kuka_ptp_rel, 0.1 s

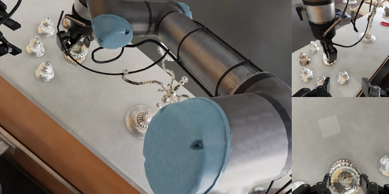R joints 115 -54 85 -121 -90 -21, 562 -12 40, 0 0 -100, -72 69 0, 61. L joints 53 -83 133 -180 -112 -155, 447 122 161, 24 -67 -71, -94 -34 0, 63. Camera 0 -1 847, 50 -25 -83, 15 -92 36

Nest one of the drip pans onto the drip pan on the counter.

R: PTP_REL {A1 -0.01, A2 0.30, A3 0.21, A4 -0.55, A5 0.00, A6 -0.01}
R: GRIP(20.6)
L: GRIP(62.3)
